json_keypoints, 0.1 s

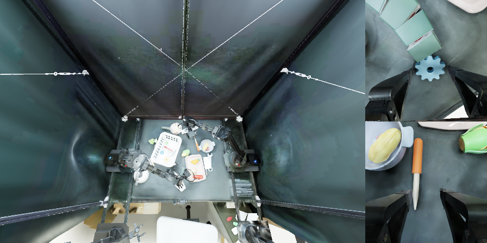R 191 -86 94, -43 -28 -85, -30 94 -16, 35. L -180 47 16, 2 -3 -100, -79 -61 0, 60. Camera -231 25 1269, 44 -2 -90, -1 -100 2
{"right": {"points": [243.5, -52.3, 196.5, 199.4, -112.2, 98.5, 183.2, -60.7, 89.5]}, "left": {"points": [-182.6, 50.2, 135.6, -211.7, 22.3, 15.7, -148.3, 71.1, 15.6]}}

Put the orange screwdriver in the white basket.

{"right": {"points": [238.8, -69.2, 176.9, 193.3, -129.7, 79.9, 177.4, -79.0, 70.8]}, "left": {"points": [-182.0, 49.8, 132.7, -210.8, 22.0, 12.7, -147.3, 71.3, 13.0]}}
